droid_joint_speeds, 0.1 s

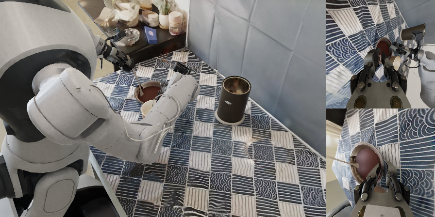R joints -51 -92 53 -59 -49 -11 56, 454 110 38, 16 66 -74, 63 -64 -44, 10. L joints 110 -72 -102 -119 23 12 -47, 369 269 127, 70 -37 -61, 23 -70 68, 2. Camera -67 -713 938, 36 61 -71, 86 -52 0

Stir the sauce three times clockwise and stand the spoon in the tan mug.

[0.00, 0.00, 0.00, 0.00, 0.00, 0.00, 0.00, 1.00, -0.27, 0.30, 0.20, 0.03, 0.35, -0.10, 0.00, 1.00]
